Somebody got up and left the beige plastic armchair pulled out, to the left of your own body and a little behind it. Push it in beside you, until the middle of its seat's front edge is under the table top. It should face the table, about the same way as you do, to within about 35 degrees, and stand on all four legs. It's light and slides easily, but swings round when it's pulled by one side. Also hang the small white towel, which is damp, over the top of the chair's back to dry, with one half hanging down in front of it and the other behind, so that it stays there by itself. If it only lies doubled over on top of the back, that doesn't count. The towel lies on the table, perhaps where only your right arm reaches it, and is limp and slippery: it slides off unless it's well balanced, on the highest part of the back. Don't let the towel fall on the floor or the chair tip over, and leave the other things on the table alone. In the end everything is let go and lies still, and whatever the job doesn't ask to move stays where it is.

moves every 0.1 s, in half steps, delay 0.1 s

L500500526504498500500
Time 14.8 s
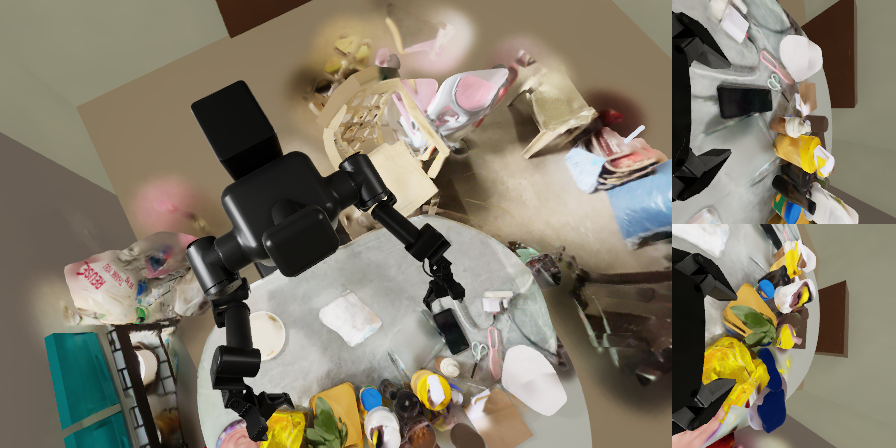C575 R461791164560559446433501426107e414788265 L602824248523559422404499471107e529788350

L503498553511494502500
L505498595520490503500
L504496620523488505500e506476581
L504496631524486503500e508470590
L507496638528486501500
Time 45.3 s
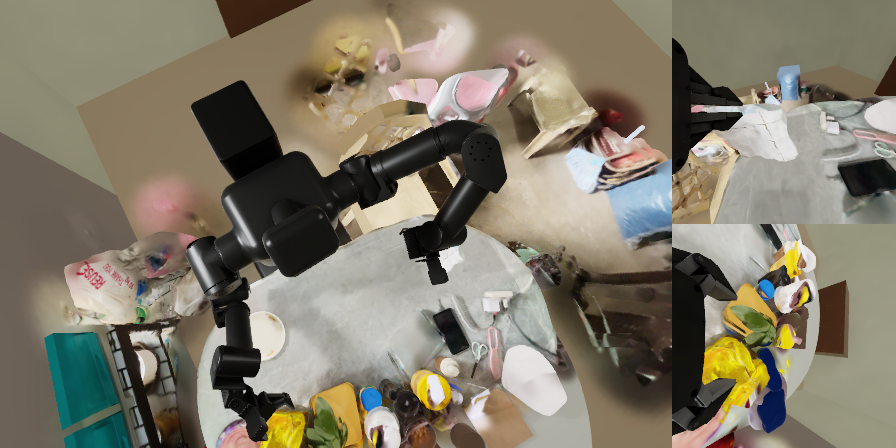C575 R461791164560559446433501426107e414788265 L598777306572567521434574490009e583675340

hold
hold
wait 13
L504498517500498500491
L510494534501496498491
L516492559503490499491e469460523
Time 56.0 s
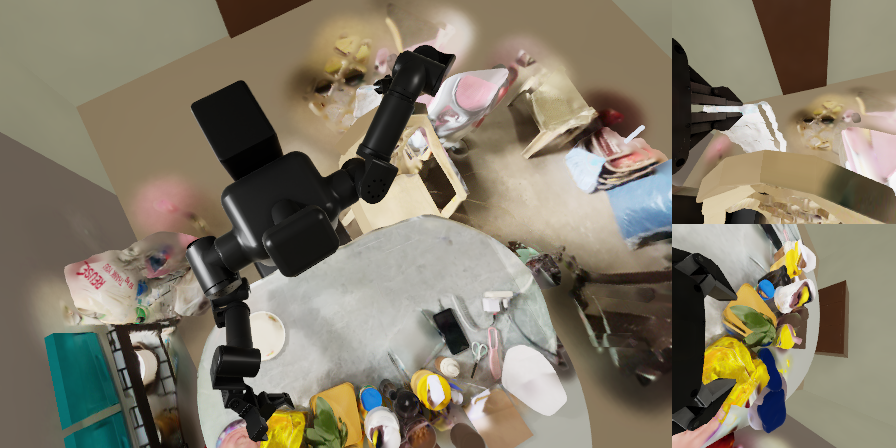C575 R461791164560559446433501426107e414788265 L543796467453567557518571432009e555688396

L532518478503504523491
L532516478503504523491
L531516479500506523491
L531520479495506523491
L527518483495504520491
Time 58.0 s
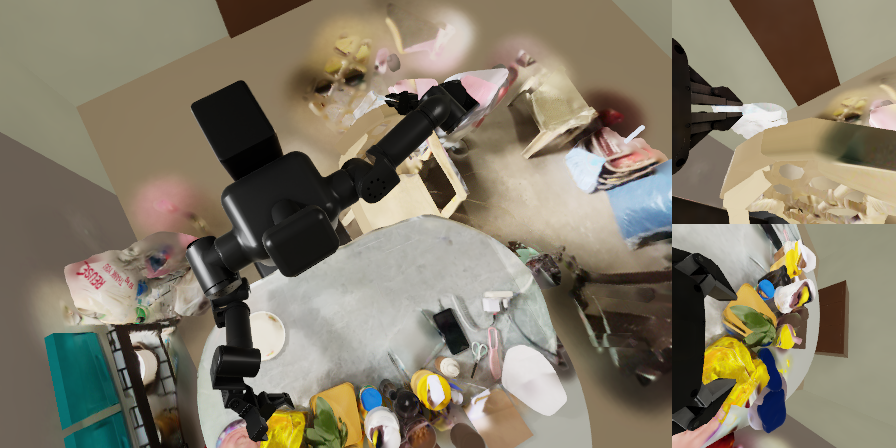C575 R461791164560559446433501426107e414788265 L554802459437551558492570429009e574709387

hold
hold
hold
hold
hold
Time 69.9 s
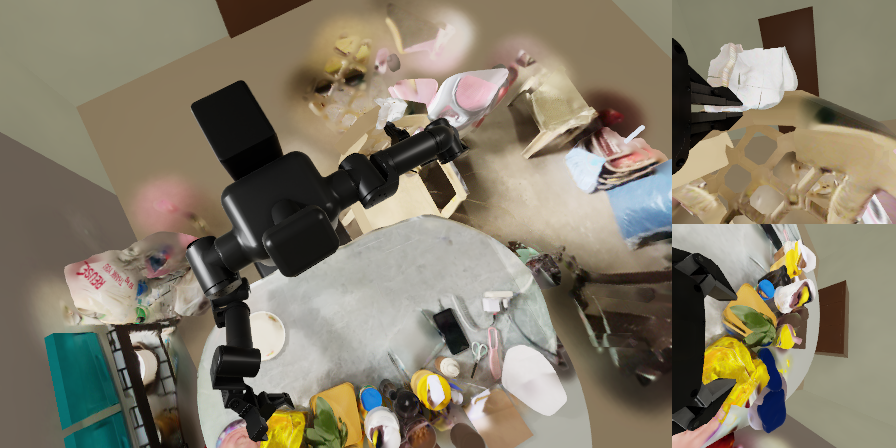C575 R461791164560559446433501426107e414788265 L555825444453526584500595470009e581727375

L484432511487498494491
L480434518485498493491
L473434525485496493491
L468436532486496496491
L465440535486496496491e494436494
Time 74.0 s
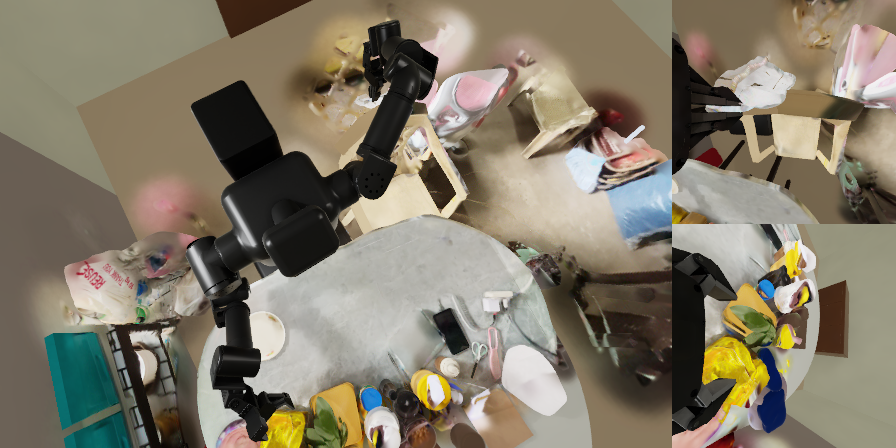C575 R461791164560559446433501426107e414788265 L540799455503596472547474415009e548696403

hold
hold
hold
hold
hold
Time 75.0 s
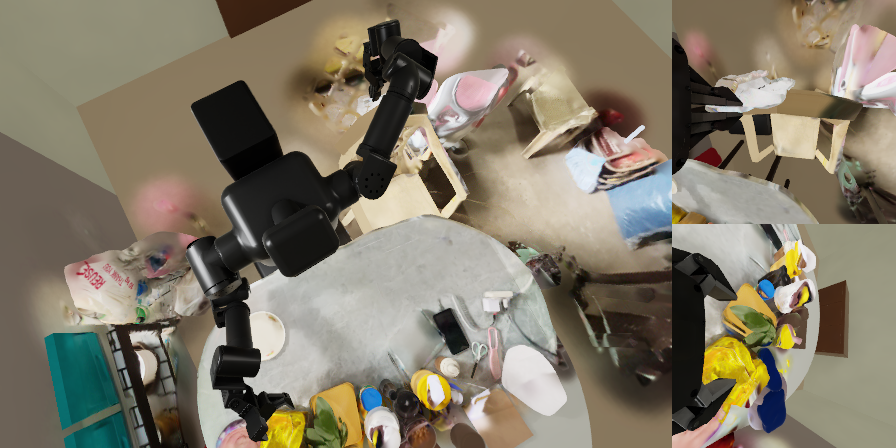C575 R461791164560559446433501426107e414788265 L540799456503596472547474415009e547695403

hold
hold
hold
hold
hold
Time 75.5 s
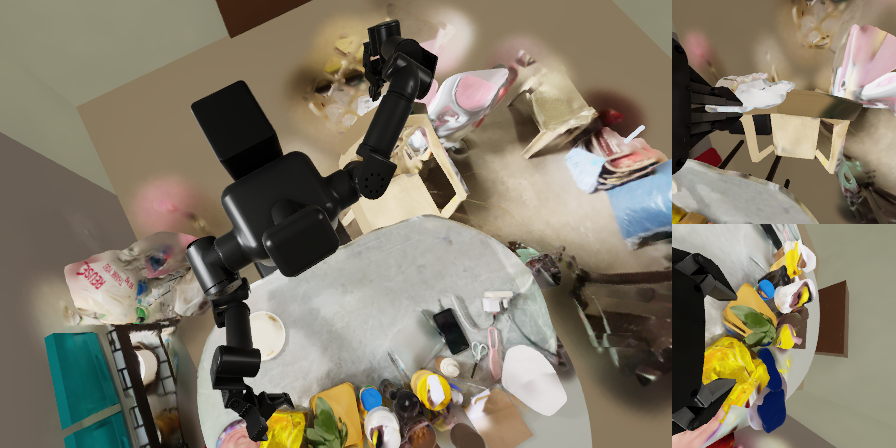C575 R461791164560559446433501426107e414788265 L540799456503596472547474415009e547695403

hold
hold
hold
hold
hold
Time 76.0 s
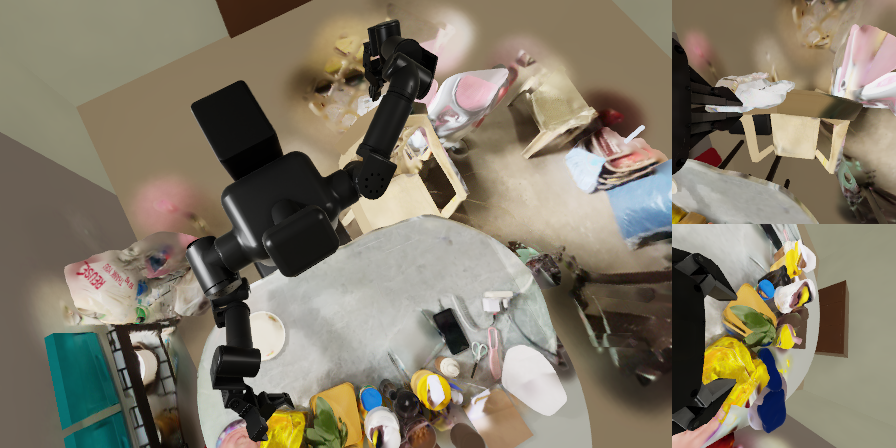C575 R461791164560559446433501426107e414788265 L540799456503596472547474415009e546695403

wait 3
L498502499498500492491
L495502497498502485491
L491504492495502474491
L490506489493504465491e399484523
L488508488494502464491e382492524
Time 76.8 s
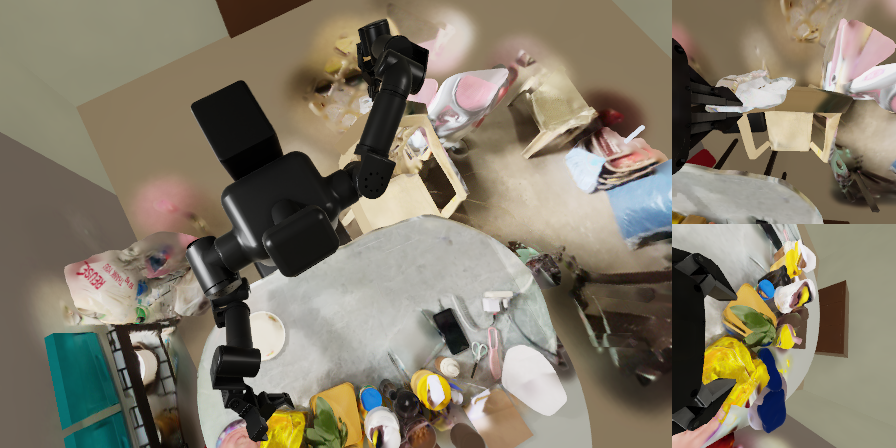C575 R461791164560559446433501426107e414788265 L537799455517594470539466414009e537694405

L499506490493500458491
L496508488492502460491
L492508490494502461491
L487508490494504464491e397540503
L487510490494504464491e398550501
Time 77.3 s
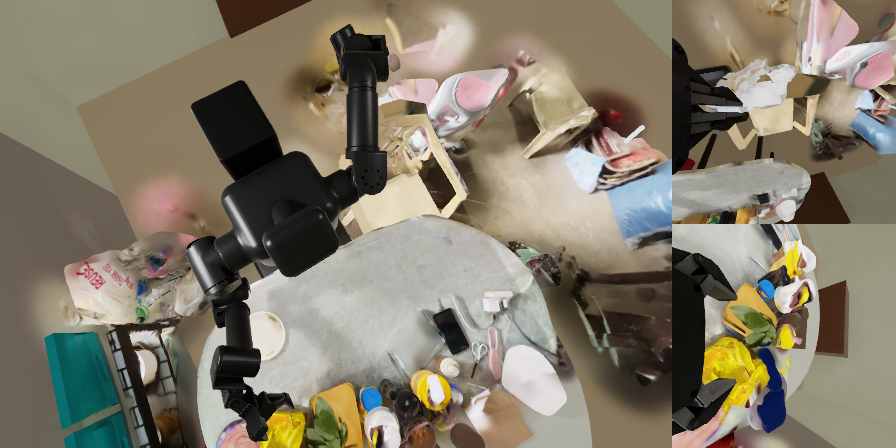C575 R461791164560559446433501426107e414788265 L535800453545582464521451415009e514698409

L500504496495500462491
L495508492494500471491
L497506493496502479491
L499506494498502485491
L500504496498500492491
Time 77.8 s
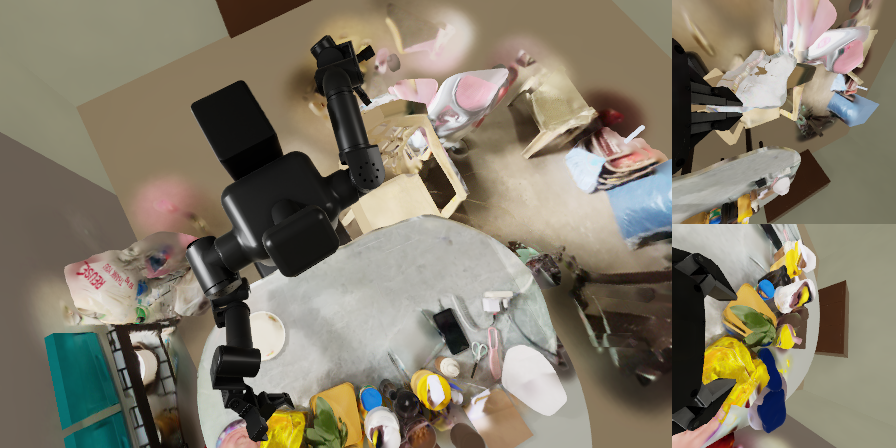C575 R461791164560559446433501426107e414788265 L534801452562568461508445417009e500707408

L499504497
hold
hold
hold
hold
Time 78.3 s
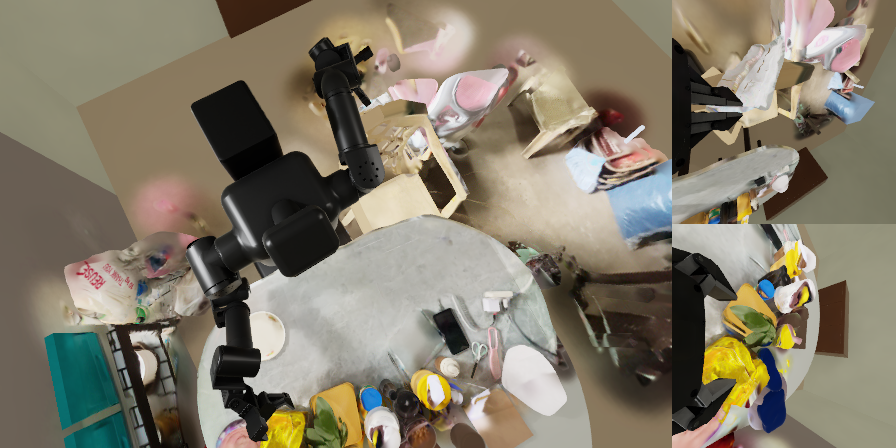C575 R461791164560559446433501426107e414788265 L534801452564567461507445417009e500708408

hold
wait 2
L503494502500500507491
L504488505501500514491
L507476507501500524491
L510472506500498531491
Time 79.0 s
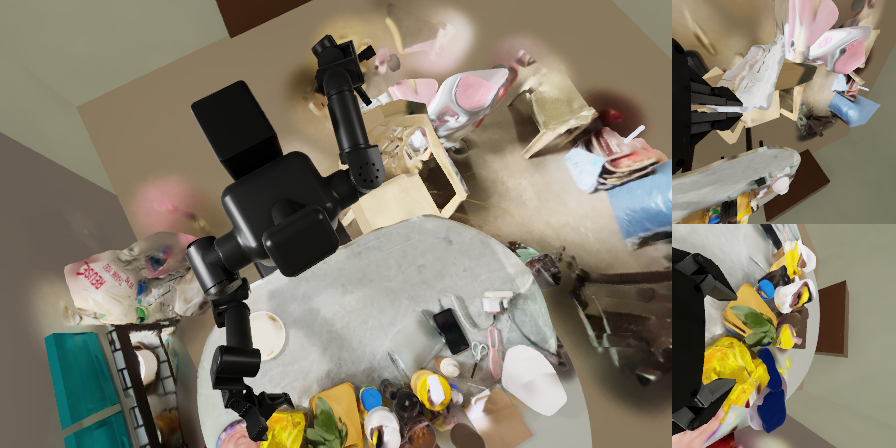C575 R461791164560559446433501426107e414788265 L535799452558572461513445418009e504704408

L516460508499498539491
L520456510501498545491e568436492
L522452511503500549491e575446489
L526450511502500546491
L525454506501500548491
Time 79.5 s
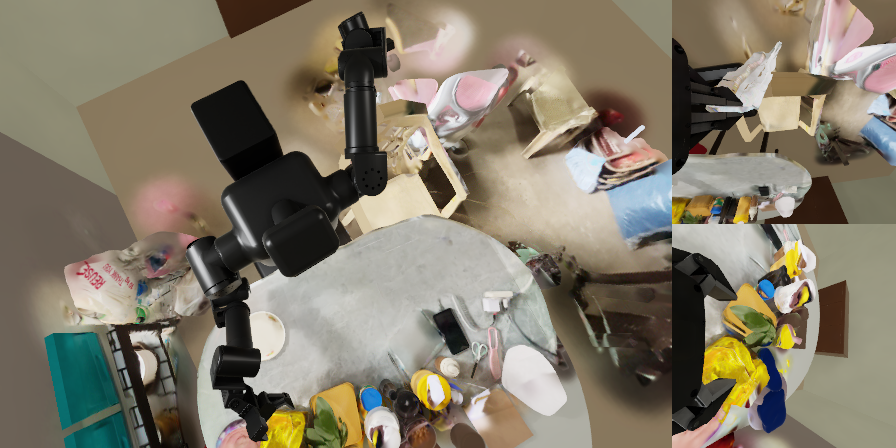C575 R461791164560559446433501426107e414788265 L539790454527588461536454419009e521691407

L522458502501498548491
L530450486497500540491
L539442470492500533491
L544444443488500523491
L548448422486500515491
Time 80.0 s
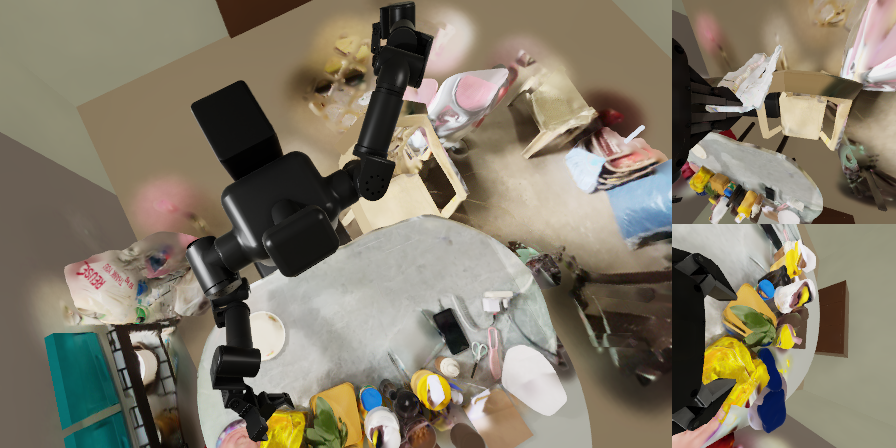C575 R461791164560559446433501426107e414788265 L548777446500589455551461423009e542686401

L542466404485500509491e529454464
L537484398482500506491e513458471
L531508392479500499491
L523526394482500496491
L519532392480500495491
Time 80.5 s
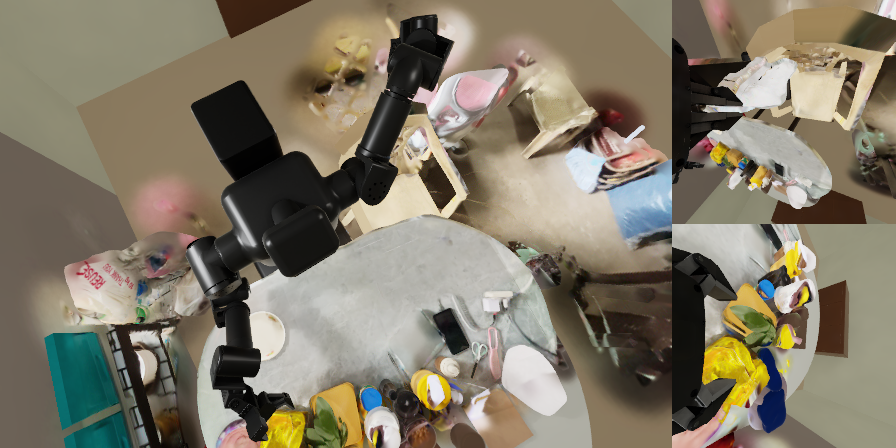C575 R461791164560559446433501426107e414788265 L558776420499581441552450431009e548678395

L519532392480500495491
L520534390480500495491
L519534389480500495491
L518540391478500494491
L514546393478500494491
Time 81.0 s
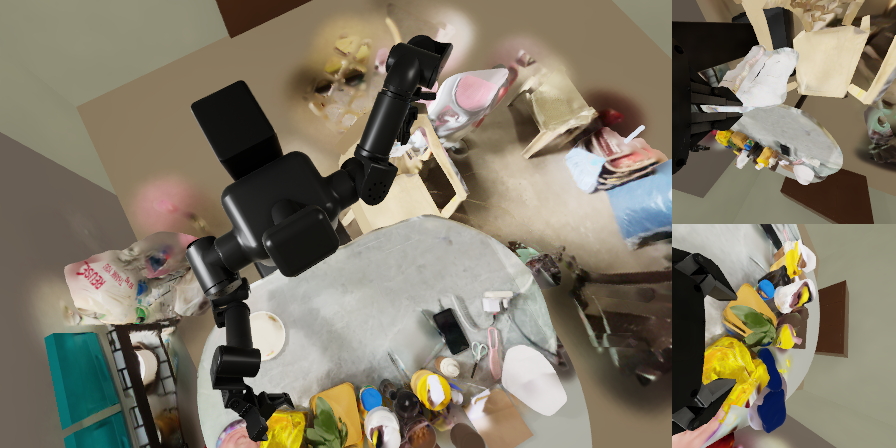C575 R461791164560559446433501426107e414788265 L563785392504569428549435441009e547678395

L510560396482502496491
L507568401483502497491
L502576409486500496491
L497584414488500497491
L495586417487500499491
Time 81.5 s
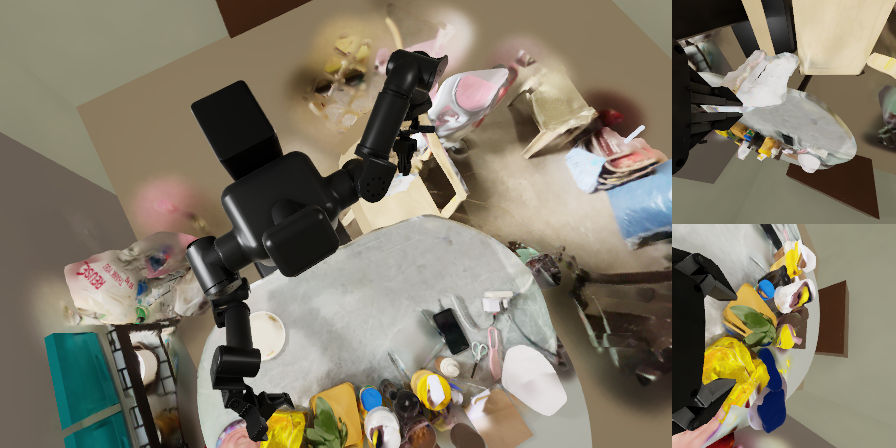C575 R461791164560559446433501426107e414788265 L566804370508559420546426450009e550690399

L495588417487502499491
L494580426489502498491
L497572432489502498491
L497558447491502499491
L499548452493502500491
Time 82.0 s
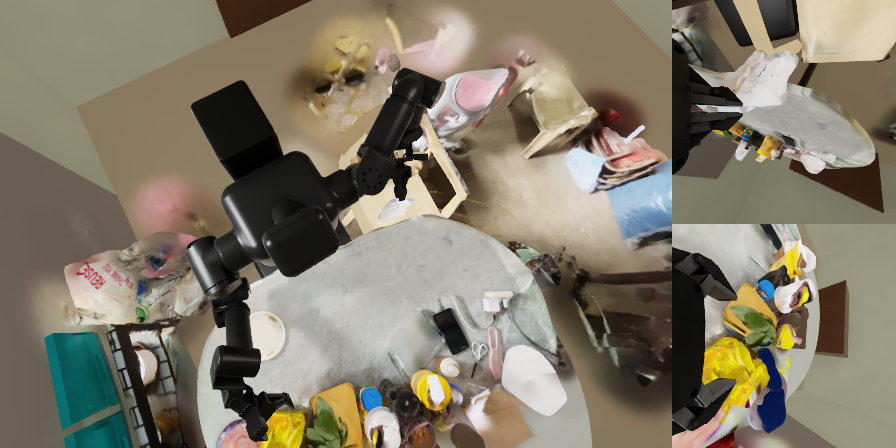C575 R461791164560559446433501426107e414788265 L565821354509552415544422456009e556707401

L498536466
L498526473496500500491
L498514485
L498506492
hold
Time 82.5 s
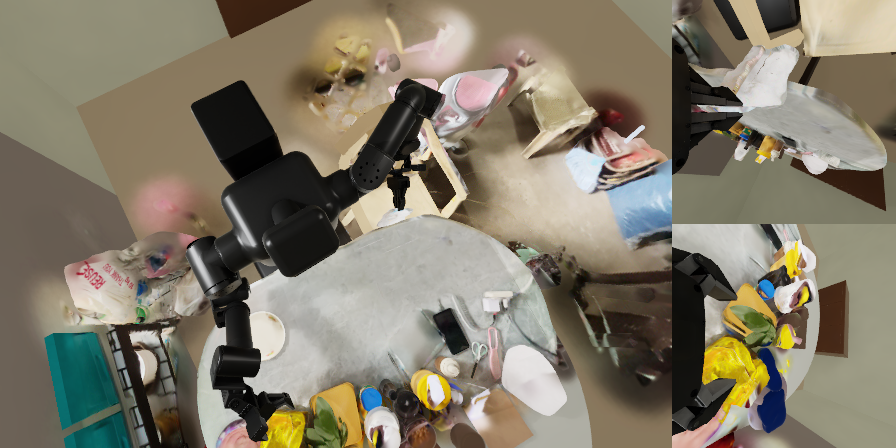C575 R461791164560559446433501426107e414788265 L565828348509549413544420459009e559716399

hold
hold
hold
hold
hold
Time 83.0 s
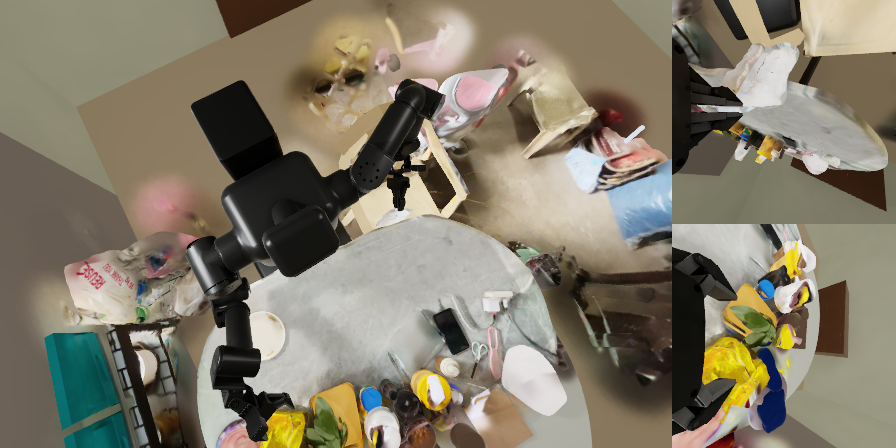C575 R461791164560559446433501426107e414788265 L565829348509549413544420459009e559717399

hold
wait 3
L504500490496498495491
L505502480492496490491
L505504465485494486491
L505504454480494483491
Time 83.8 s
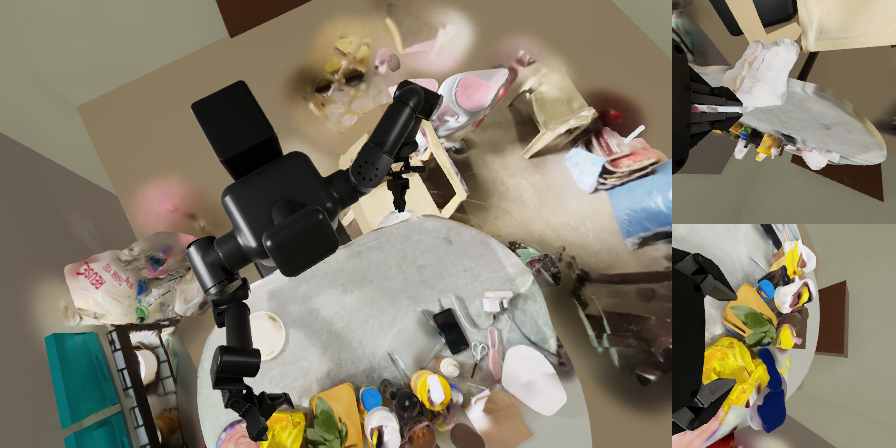C575 R461791164560559446433501426107e414788265 L566829345514544411539415464009e556720401

L502504462482496475491e427550531
L501502475486496470491e410546536
L505500489488492469491
L504498490491496469491
L499498494493500470491e424538512
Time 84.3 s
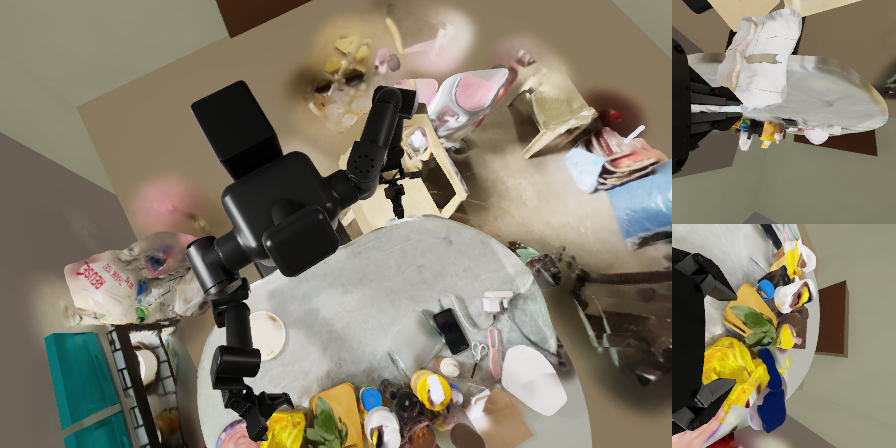C575 R461791164560559446433501426107e414788265 L566830339524529407516405474009e541730406

L496498495493500470491e414542510
L504498498491494469491
L502498497491496469491
L498500496493498470491
L496500495493500470491e426548487
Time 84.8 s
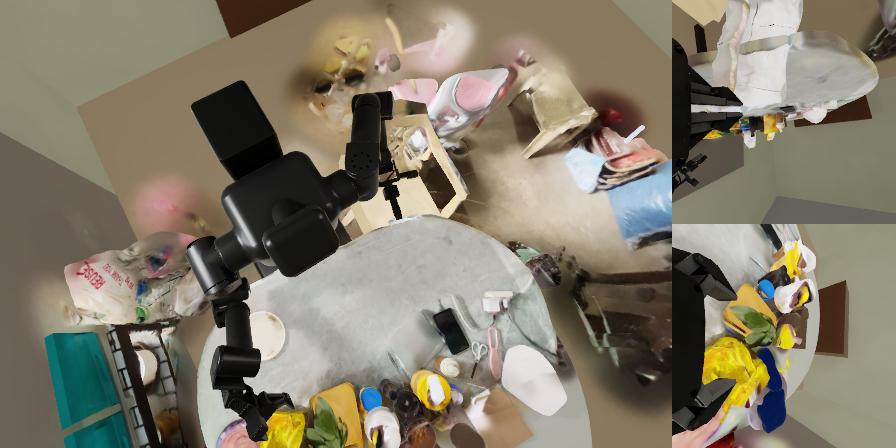C575 R461791164560559446433501426107e414788265 L565829338530515406488403480009e526739406

L495502497493500472491e423548483
L506498501493494477491
L504498498494496482491
L501500498496498488491e462526486
Le467518489
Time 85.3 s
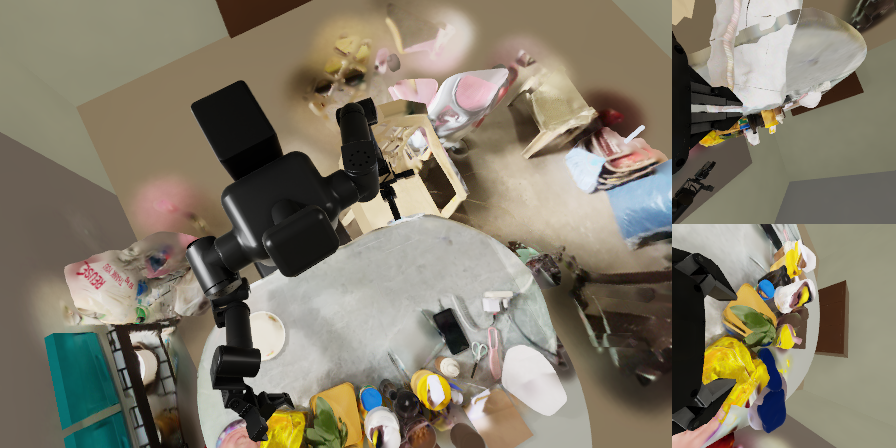C575 R461791164560559446433501426107e414788265 L563830338530505405470406485009e515747403

L506498501
hold
hold
hold
L499500502502500497491
L496500502501500494491
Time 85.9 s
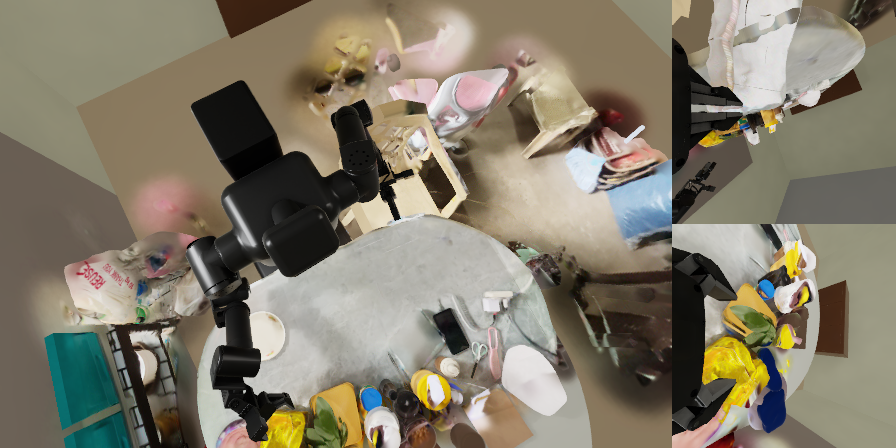C575 R461791164560559446433501426107e414788265 L563830338532505405468406485009e511749402

L493502507504500490491
L492504509506500487491e470510491
L491504511504500486491e467512489
L497502512504496486491
L496504510505498489491
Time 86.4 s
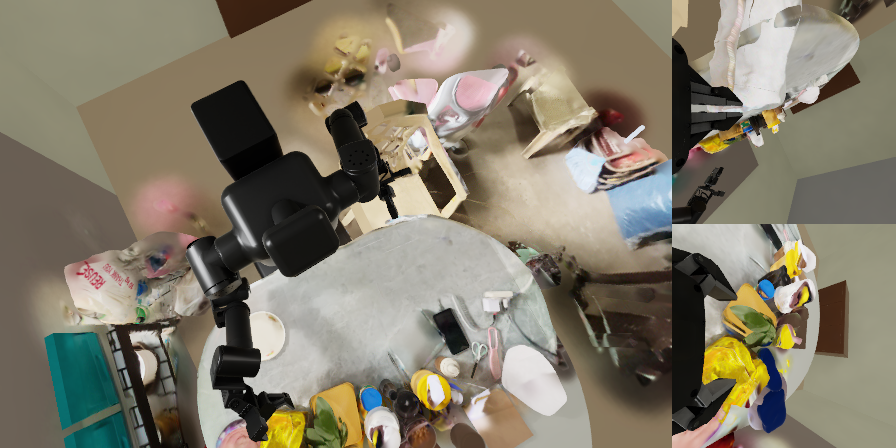C575 R461791164560559446433501426107e414788265 L561830340532504405458411482009e507751401

L496504507502500492491
L498502503
hold
hold
hold
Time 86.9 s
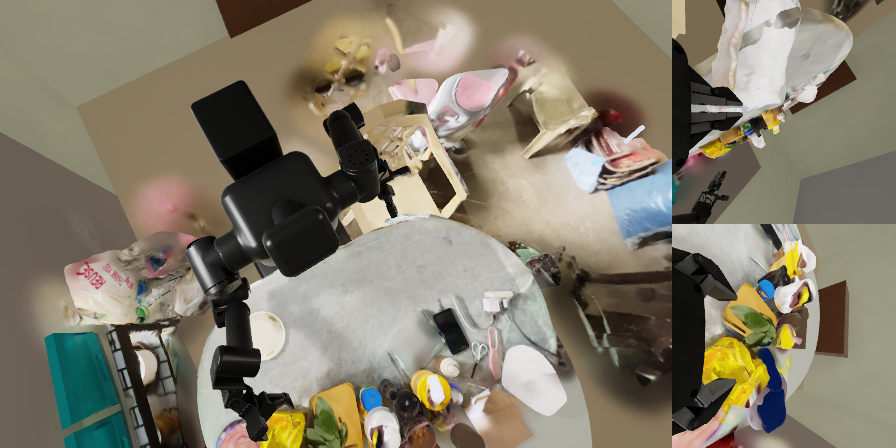C575 R461791164560559446433501426107e414788265 L561830341532504406455413481009e506749401

L502492504504500509491
L506484506506500518491
L509472515508502529491
L512466519512502538491
L512460522515504540491
L510460522514504542491
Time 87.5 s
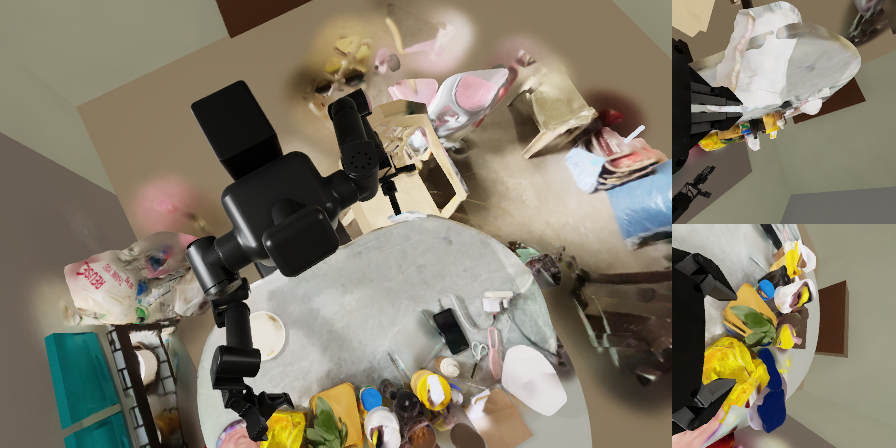C575 R461791164560559446433501426107e414788265 L564824343530520407482405474009e512736407

L510460522514504542491
L511462521514504542491
L514464520515504540491
L515466518515504540491
L519462519516510535491
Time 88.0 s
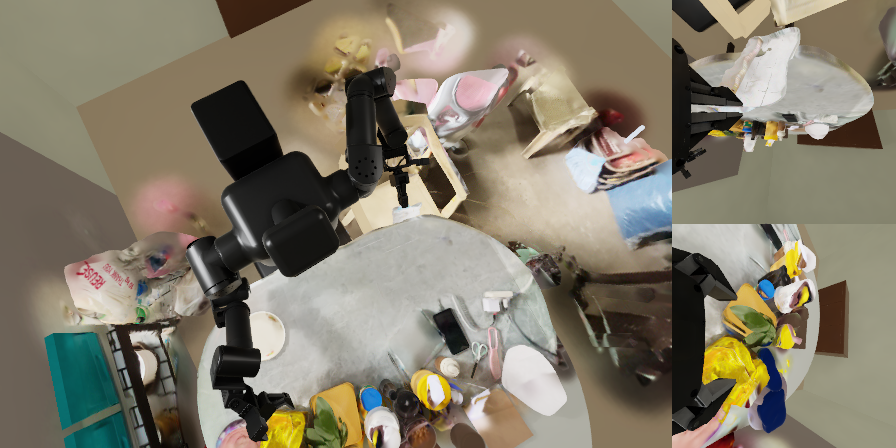C575 R461791164560559446433501426107e414788265 L569814348518540410519409463009e527716410

L523462519517516529491
L536460522522528518491
L543458522522538511491
L554456519521540508491
L555458517521542508491
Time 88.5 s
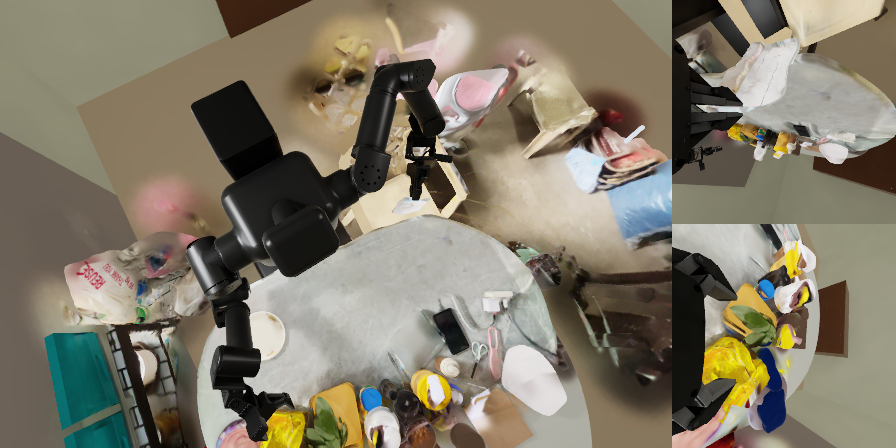C575 R461791164560559446433501426107e414788265 L578803352488555417522420444009e547703404

L555460510522542506491
L555464503520540505491
L547472492519540507491
L545476481516538508491
L540484461506540506491
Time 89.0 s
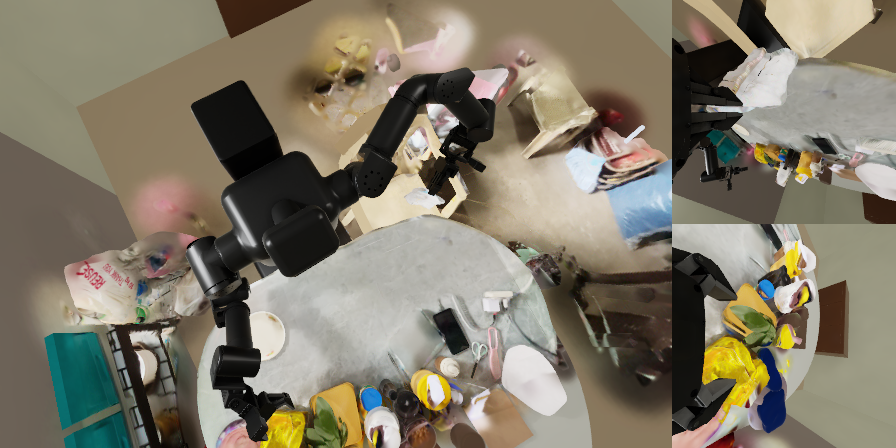C575 R461791164560559446433501426107e414788265 L590794353456566439502433426009e567702392

L534490448498544503491
L524500430495544504491e565528432
L521506419495544504491e561532427
L512516423499546506491
L510514415496544507491
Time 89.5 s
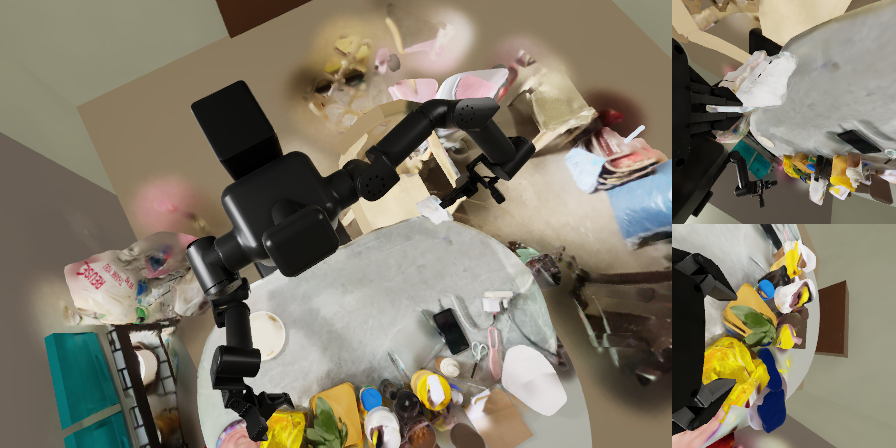C575 R461791164560559446433501426107e414788265 L597794339436564458478432431009e581709378

L508512423496536507491
L506512433497530505491
L503510453498524503491
L500506462496518502491
L499502478497508501491
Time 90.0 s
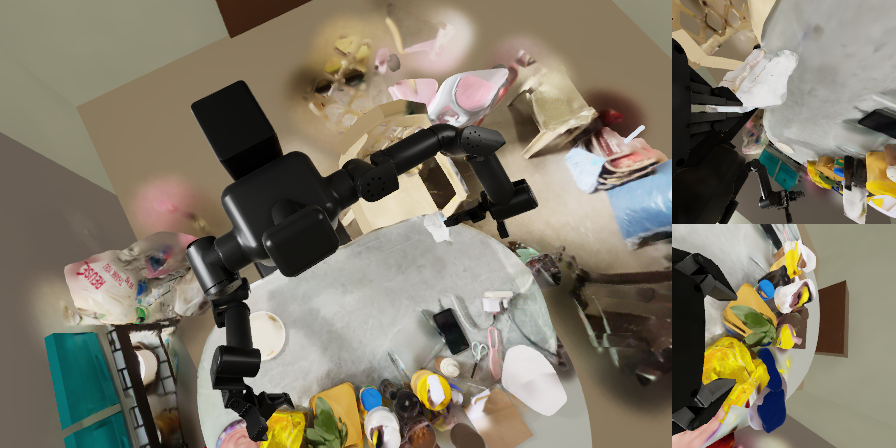C575 R461791164560559446433501426107e414788265 L600796324424561478461429441009e588721364

L496502491
hold
hold
hold
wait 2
R500500500500500500460 L491512495502504492491
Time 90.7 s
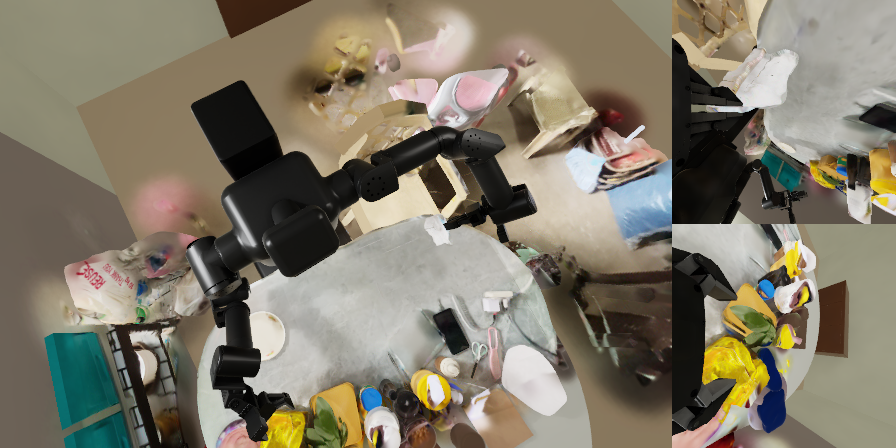C575 R461791164560559446433501426107e414788264 L600796322424560478460429442009e589722363

R500500500500500500460 L484524488505506484491
R500500500500500500462 L472536481508510475491
R500500500500500500482e480496495 L466546479513516468491
R500500500500500500494e475496494 L460552473513518463491
R496500500 L457556471515520460491
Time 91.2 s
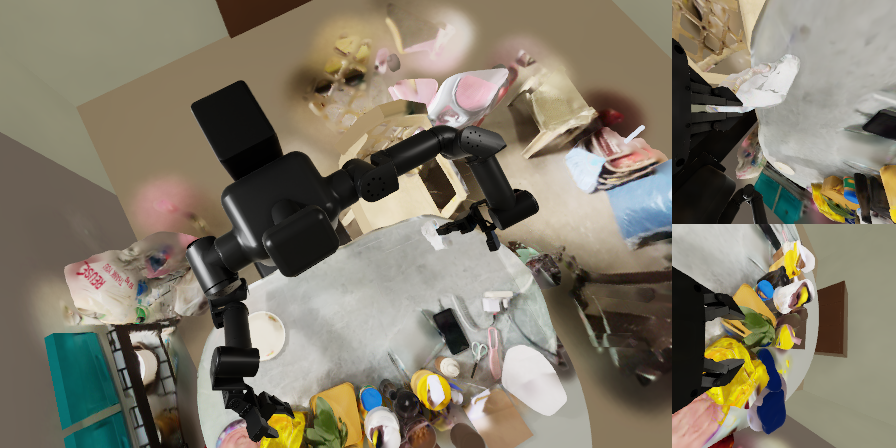C575 R462791163560559446433501426062e413788264 L594805319435575488443442442009e589721363

L453562469517520457491
L449566464518522452491
L444570465519522450491
Re477496495 L438572467517522449491
Re475496494 L434572469514524450491
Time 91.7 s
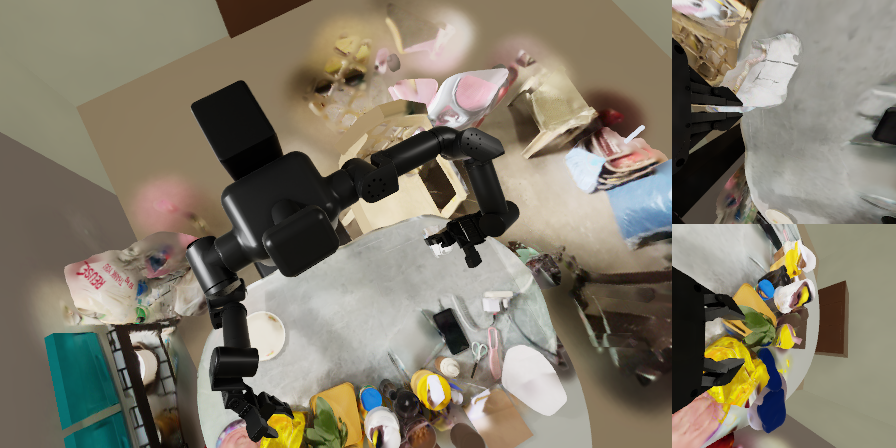C575 R462791164560559446433501426061e411788264 L586819311465594505419473448009e589723362

L430566473512524453491
R515512514507500497500 L430558476509522463491
R531522526514502492500 L438554478505520468491
R554536542523504486500 L442554476505518468491
R569542552528504482500 L439554477505518468491
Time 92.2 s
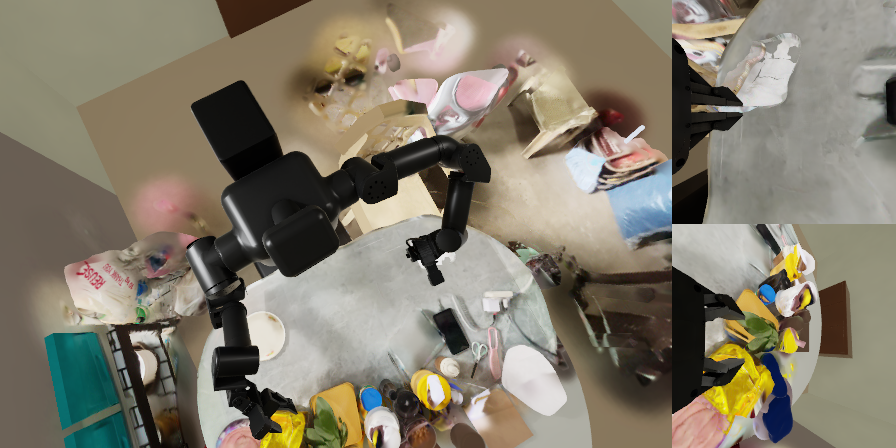C575 R465795167561561449432508427061e412788265 L575832304504599514408509461009e589732358

R577548559530502481500e543506522 L437550476504520470491
R574548559532504482500e542504523 L435548476504520470491
R569550559532504482500 L432540473501526475491
R574548559532502482500 L428536472501532484491
R559554557533504485500 L429526470498536492491
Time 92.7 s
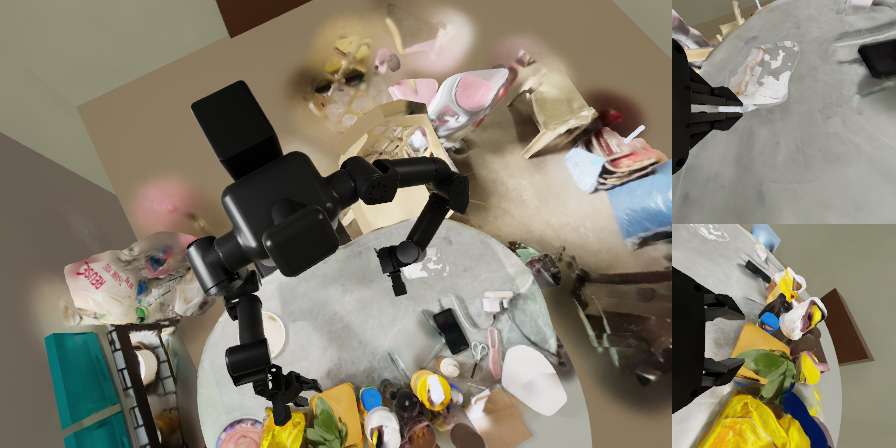C575 R485807182571561465434539436061e422789271 L562843297536592512410538480009e585750346

R558554559533506485500 L431522472498540496491
R556552565534506483500 L432516470498542496491
R555550571534504483500 L430512469497542493491
R550548580529496502500 L434508466497542493491
R547542588525488517500 L440504461496544495491
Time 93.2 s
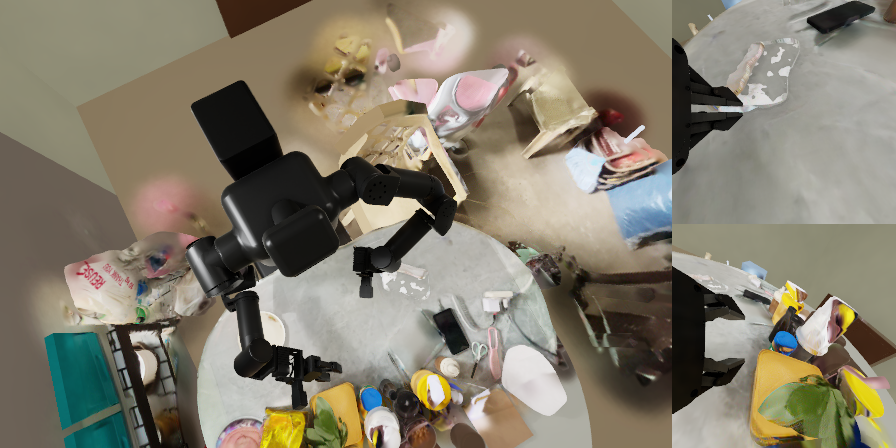C575 R503821201577560481438565455061e420789274 L543848289543590494411544516009e579760331

R548526590520482521500 L440502456496544495491
R543520594518480525500 L436504463498544496491e477508423
R540516595515480526500 L438502460497544498491
R537516596515480526500 L437502461498542499491
R537516596518480525500e512498472 L441502466500538500491
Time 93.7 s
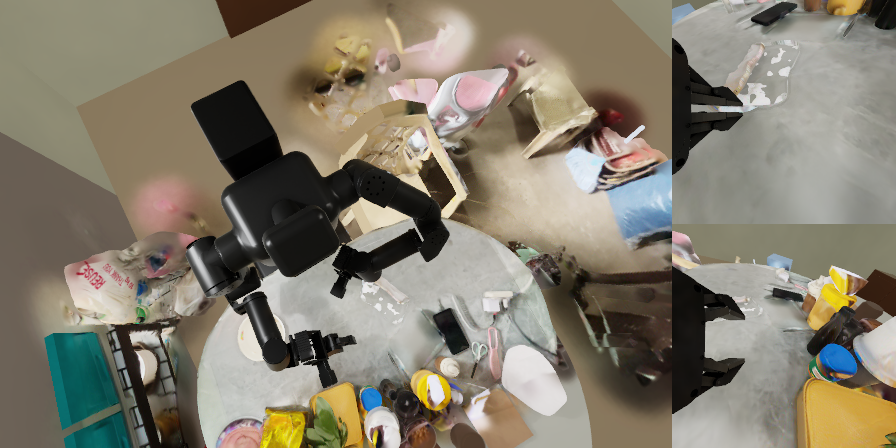C575 R514827224563578502431557456061e425789271 L527849279539589475425546547009e573762313

R537516596518480525500e516496470 L448502470500534500491
R529518586513480524500 L458502477499528497491
R526514577514482520500 L465502481499524497491
R522506563511486516500e513496475 L474502484498518499491e485490460
R515506552508488514500e507496474 L481500488500512500491e490484463
